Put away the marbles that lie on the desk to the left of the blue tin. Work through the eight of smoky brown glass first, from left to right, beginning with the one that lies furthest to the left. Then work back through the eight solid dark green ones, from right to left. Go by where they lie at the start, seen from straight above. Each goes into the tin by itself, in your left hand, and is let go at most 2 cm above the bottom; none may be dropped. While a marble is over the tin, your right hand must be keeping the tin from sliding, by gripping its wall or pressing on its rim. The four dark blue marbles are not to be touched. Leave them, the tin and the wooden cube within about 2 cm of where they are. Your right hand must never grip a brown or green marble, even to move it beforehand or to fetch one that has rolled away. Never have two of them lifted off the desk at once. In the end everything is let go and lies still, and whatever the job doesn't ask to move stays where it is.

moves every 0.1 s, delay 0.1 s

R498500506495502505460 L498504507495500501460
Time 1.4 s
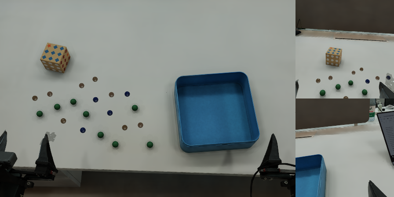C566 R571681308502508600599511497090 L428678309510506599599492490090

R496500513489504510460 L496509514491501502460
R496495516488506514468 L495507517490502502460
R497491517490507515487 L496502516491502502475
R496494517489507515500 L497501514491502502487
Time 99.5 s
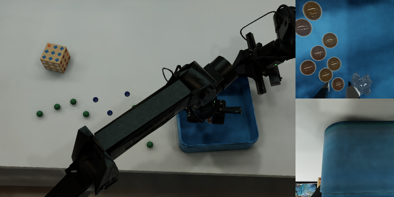C566 R545707358434575495506499400003 L533716330527596502595474482021

L482468493500500501500
L475467491500500503500
L471474489499500506500
L470481489499501507500
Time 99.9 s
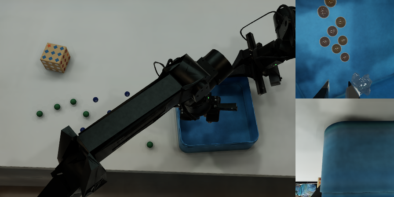C566 R545707358434575495506499400003 L527705327525597503595475483021

L468488487498501508500
L467491487499501508500
L467495487499501509500
L467498487499501509500
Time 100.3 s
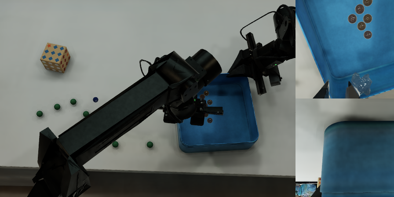C566 R545707358434575495506499400003 L515700323516599501597484483021

L467504487499500509500
L467508488499500509500
L472514491500501507500
L477517493500501506500
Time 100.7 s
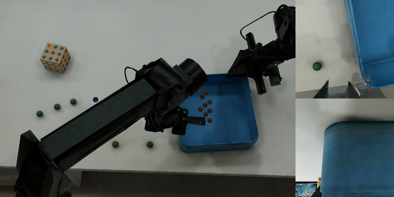C566 R545707358434575495506499400003 L503701317505600499598495483021

L484514495500501504500
L489513497
L491512498
L492512499500500501500
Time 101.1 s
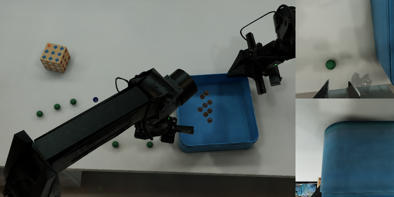C566 R545707358434575495506499400003 L497706315501600499598499482021

L494510499
L495508499
L495507499
L495507500500501501500
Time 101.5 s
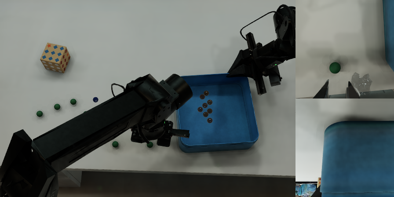C566 R545707358434575495506499400003 L495710314500600499598500483021

L495507499
L495507499
L496504500
L498502501
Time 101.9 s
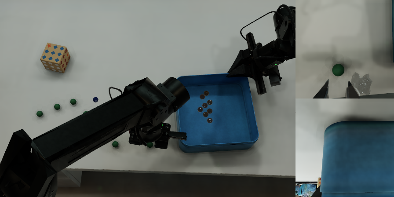C566 R545707358434575495506499400003 L494712313500600499598500482021

hold
hold
hold
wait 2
L499506500500500501512
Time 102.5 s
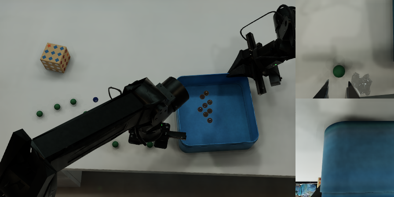C566 R545707358434575495506499400003 L494712314500600499598500482021

L499510500500500501512
L500511500500500501507
L501511500
L501512500
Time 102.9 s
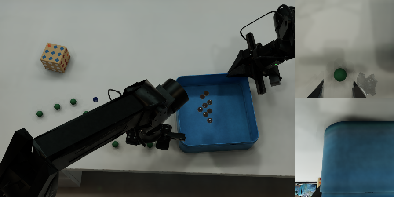C566 R545707358434575495506499400003 L493714314499600499598501482032

L501511500
L501511500
L501510500
L501507500
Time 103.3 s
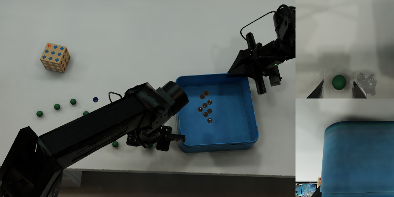C566 R545707358434575495506499400003 L494717314499600499598501482032

L500504500
L500503500
L500503500
L500503499
L500502500
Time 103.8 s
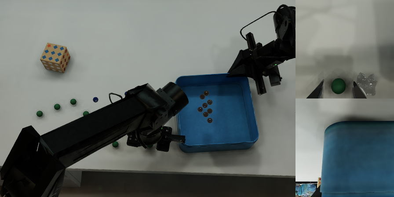C566 R545707358434575495506499400003 L494718314499600499598501482032

hold
hold
hold
hold
L500500500500500500468
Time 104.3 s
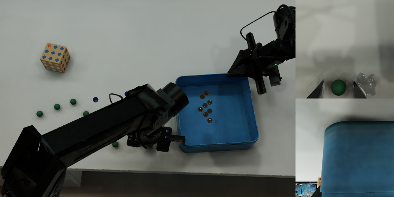C566 R545707358434575495506499400003 L494718314499600499598501482032

L500500500500500500468
L500500500500500500482
L500500500500500500486
L500500500500500500486
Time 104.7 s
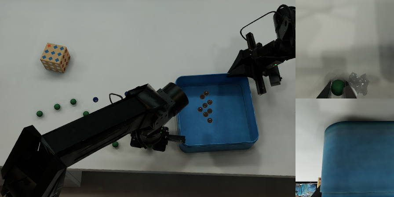C566 R545707358434575495506499400003 L494718314499600499598501482015

L500500500500500500486
L503488501
L505475502
L513465506502500499490
L518463508504500499490
L523467509505500498490
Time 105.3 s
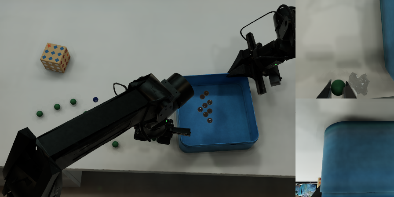C566 R545707358434575495506499400003 L498709317501600502598500481015

L522472509505499499490
L523480510505499499490
L524485511505499499490
L526495512505500499490
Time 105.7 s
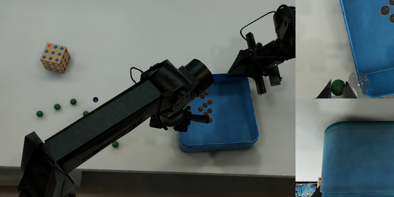C566 R545707358434575495506499400003 L507699322504599510598498481015

L527503513505500499490
L525513512505499499490
L522519511505499499490
L520522510504499499490
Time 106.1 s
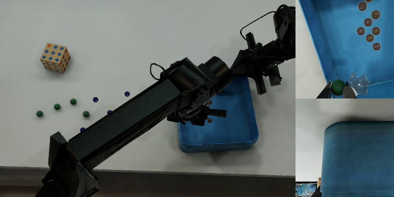C566 R545707358434575495506499400003 L517702327505599516598498481015

L518521509503499498490
L513516506
L511512505
L510510505
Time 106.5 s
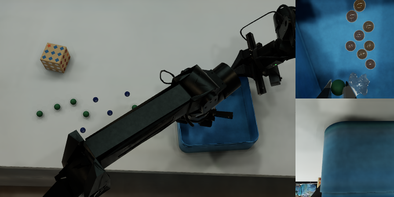C566 R545707358434575495506499400003 L522710329505598518598498481015

L509510504
L507509502
L506506502
L506504502
